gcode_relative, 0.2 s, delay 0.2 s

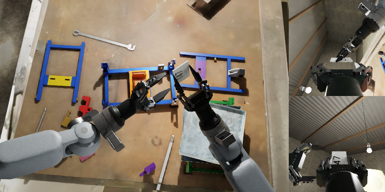R 487 -28 413, 62 56 55, 61 -78 11, 53. L 461 12 399, 61 -78 11, -8 -20 -98, 101. Camera 156 56 1149, 32 3 -95, 8 -100 0

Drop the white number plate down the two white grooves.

T1 G91 G1 X0.5 Y0.0 Z-0.2 A0.0 B0.0 C0.0 S11.9
T2 G91 G1 X0.0 Y0.0 Z0.0 A0.0 B0.0 C0.0 S101.5
